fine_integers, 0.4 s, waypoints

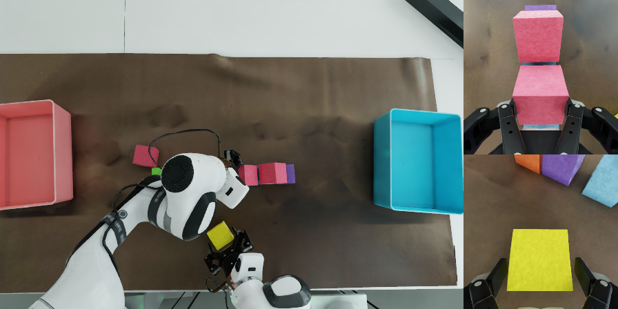R 306 23 43, 48 31 -82, 56 -83 1, 87. L 498 -38 109, 3 -42 -91, -100 -5 -1, 61. Camera 461 16 899, 13 -3 -99, 0 -100 3
30634,2270,4273,-27216,-8402,-8670,8681,49791,-3847,10913,20353,-19392,4569,6130

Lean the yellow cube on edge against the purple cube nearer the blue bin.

30434,2270,4473,-27209,-8399,-8510,2139,49853,-3832,10942,20337,-19439,4555,8736
